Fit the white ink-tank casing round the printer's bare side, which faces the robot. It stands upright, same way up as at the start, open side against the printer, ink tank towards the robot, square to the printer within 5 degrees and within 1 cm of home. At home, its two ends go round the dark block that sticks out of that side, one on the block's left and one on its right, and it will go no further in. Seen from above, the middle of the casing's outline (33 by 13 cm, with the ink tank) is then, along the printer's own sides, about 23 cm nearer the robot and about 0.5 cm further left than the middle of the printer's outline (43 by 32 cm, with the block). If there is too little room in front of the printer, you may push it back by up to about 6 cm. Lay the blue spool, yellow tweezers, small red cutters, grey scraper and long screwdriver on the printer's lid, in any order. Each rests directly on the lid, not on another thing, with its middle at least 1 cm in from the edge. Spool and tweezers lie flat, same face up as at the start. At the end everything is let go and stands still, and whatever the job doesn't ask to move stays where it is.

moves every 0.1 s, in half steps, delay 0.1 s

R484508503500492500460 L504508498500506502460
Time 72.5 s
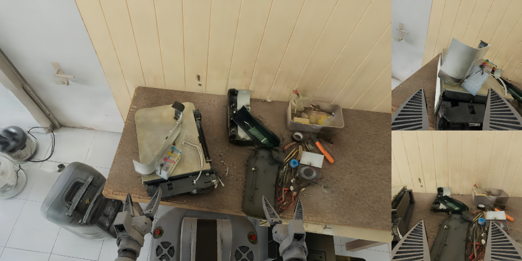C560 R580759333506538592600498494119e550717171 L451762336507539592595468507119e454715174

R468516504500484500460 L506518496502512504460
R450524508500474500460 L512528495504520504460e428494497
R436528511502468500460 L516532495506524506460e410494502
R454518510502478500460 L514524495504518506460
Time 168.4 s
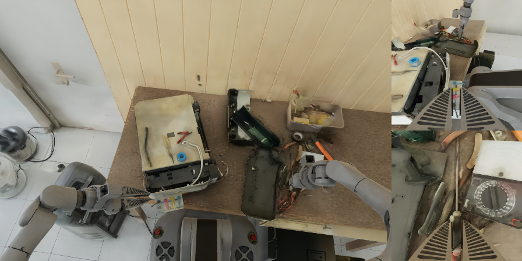C560 R614815365503598521600499491018e632687279 L455763331575563521523504403014e380682232

R500468494
R498448500
R498436502
R498454504
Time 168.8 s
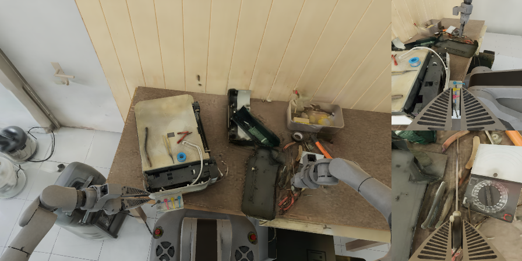C560 R615809363503598519600499491018e632686277 L455763331575563521523504403014e380682232

R498478506
R498492502
R496494502
R496494502
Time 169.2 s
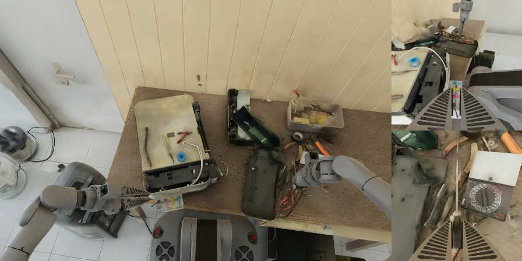C560 R615805363503598520600499491018e633684276 L455763331575563521523504403014e380682232

R498496502
hold
hold
hold
R500476500
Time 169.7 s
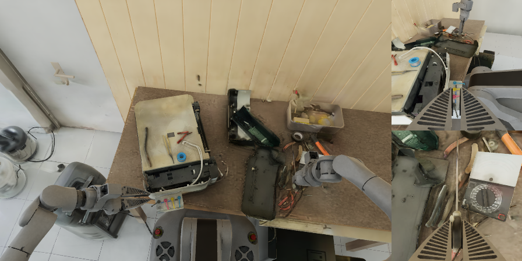C560 R614804364503598520600499491018e633684276 L455763331575563521523504403014e380682232

R500452500500498502490
R500418504
R500396502
R496384506502498502490
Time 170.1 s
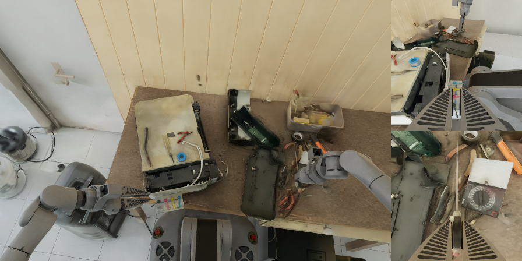C560 R614793363502598519600500491018e634681274 L455763331575563521523504403014e380682232

R494384506
R463402512502496502490
R433420515502494502490
R421454514502492502490
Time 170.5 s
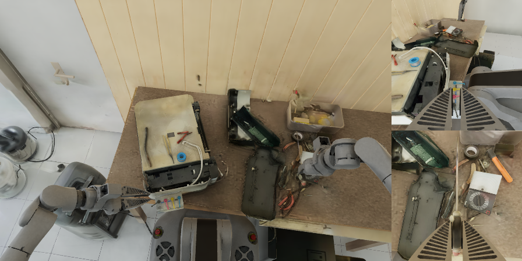C560 R609773363499598519600502493018e634676274 L455763331575563521523504403014e380682232

R427476517502494502490
R429490515
R454494510
R454498508500496500490
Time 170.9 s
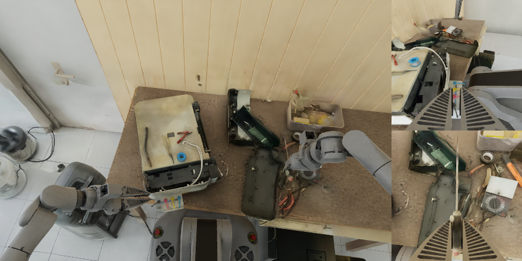C560 R595767366497598520600504496018e632671279 L455763331575563521523504403014e380682232

R440496511e483470529
R424496512500496502490e480464535
R452494510
R454496508500496502490
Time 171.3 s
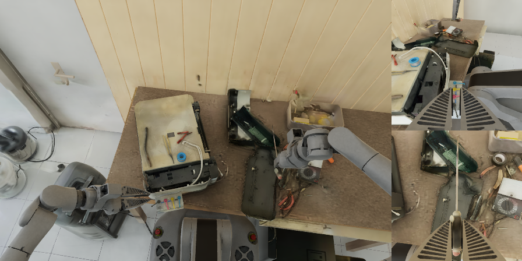C560 R583766367496598520600505499018e629667284 L455763331575563521523504403014e380682232

R440500507
R424498510500496502490
R454502506e479472523
R454504506e477472525
